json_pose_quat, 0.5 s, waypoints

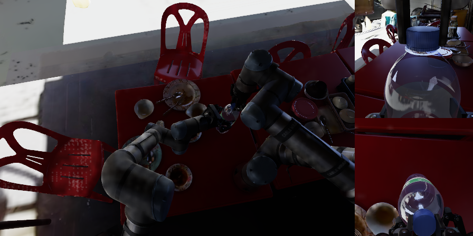R 297 -409 274, 0 0 -100, -98 20 0, 31. L 298 -410 180, 0 -95 -31, -100 0 0, 75. Camera 12 17 1084, 38 -18 -91, -43 -90 0
{"right": {"position": [0.297, -0.409, 0.274], "rotation": [0.001, 0.633, -0.774, -0.002], "gripper": 0.031}, "left": {"position": [0.298, -0.410, 0.180], "rotation": [0.415, 0.573, -0.571, 0.417], "gripper": 0.075}}

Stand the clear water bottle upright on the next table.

{"right": {"position": [0.298, -0.409, 0.276], "rotation": [-0.001, 0.620, -0.785, 0.001], "gripper": 0.000}, "left": {"position": [0.298, -0.409, 0.180], "rotation": [0.414, 0.573, -0.571, 0.417], "gripper": 0.035}}
